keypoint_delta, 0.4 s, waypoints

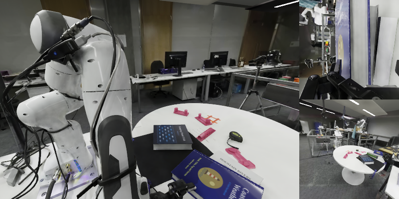R 132 479 289, 91 23 35, -19 97 -15, 86. Camera 563, -1 36 93, 100 3 0

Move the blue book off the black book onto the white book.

R459427490496495501505487504
